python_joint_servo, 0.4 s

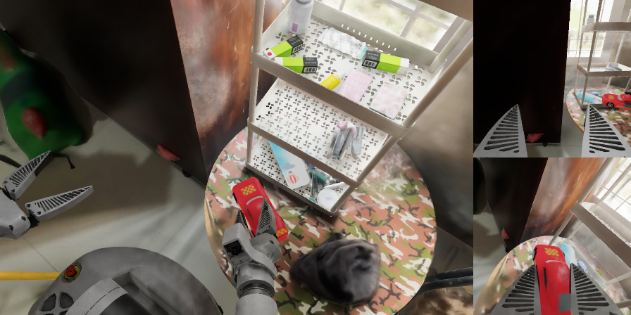R joints -58 -41 -18 -127 -5 -39 27, 543 -91 215, 67 46 -58, 73 -53 43, 59. L joints 128 -2 -9 -163 -6 16 -7, 341 255 349, 93 -2 -36, -2 -100 1, 119. Camera 329 -198 1019, 34 25 -90, 59 -81 0
right.servo_j([-1.014, -0.714, -0.307, -2.213, -0.094, -0.678, 0.469])
right.gripper.move(0.059)
left.servo_j([2.225, -0.042, -0.157, -2.845, -0.107, 0.284, -0.119])
left.gripper.move(0.119)

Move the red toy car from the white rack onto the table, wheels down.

right.servo_j([-1.085, -0.669, -0.356, -2.140, -0.129, -0.599, 0.377])
right.gripper.move(0.048)
